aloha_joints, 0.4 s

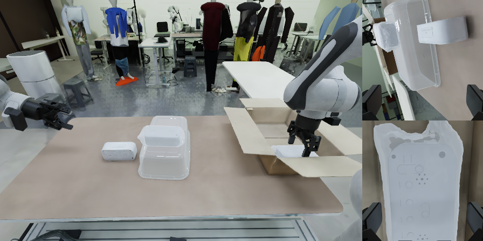R joints -4 7 -13 -149 0 149 30, 389 -532 69, -13 1 -99, -99 2 13, 85. L joints 1 25 24 -121 -63 89 -152, 492 397 170, -2 -91 -40, 21 39 -90, 85. Camera -102 -39 556, 83 -3 -56, -4 -100 -1
[0.015, 0.435, 0.414, -2.109, -1.100, 1.559, -2.656, 1.00, -0.068, 0.127, -0.221, -2.598, -0.003, 2.593, 0.520, 1.00]

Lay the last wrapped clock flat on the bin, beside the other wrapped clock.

[0.015, 0.435, 0.414, -2.109, -1.100, 1.559, -2.656, 1.00, -0.070, 0.192, -0.214, -2.593, 0.016, 2.667, 0.508, 1.00]
